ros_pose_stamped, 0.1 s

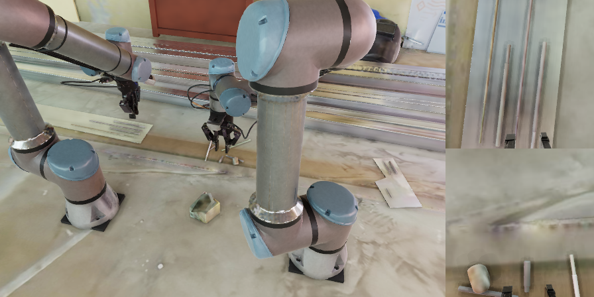R 313 4 48, 0 0 -100, 8 100 0, 32. L 404 371 75, -1 0 -100, 100 4 -1, 24. Camera -533 -204 795, 74 18 -65, 23 -97 0
right_pose: {position: {x: 0.3134, y: 0.0036, z: 0.0481}, orientation: {x: -0.041, y: -0.999, z: 0.000, w: 0.002}}
right_gripper: {position: 0.0316}
left_pose: {position: {x: 0.4039, y: 0.3714, z: 0.0746}, orientation: {x: -0.694, y: -0.720, z: 0.003, w: 0.001}}
left_gripper: {position: 0.0244}

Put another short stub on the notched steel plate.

right_pose: {position: {x: 0.3011, y: 0.0046, z: 0.0384}, orientation: {x: -0.040, y: -0.999, z: 0.000, w: 0.002}}
right_gripper: {position: 0.0130}
left_pose: {position: {x: 0.4041, y: 0.3714, z: 0.0747}, orientation: {x: -0.694, y: -0.720, z: 0.003, w: 0.001}}
left_gripper: {position: 0.0240}
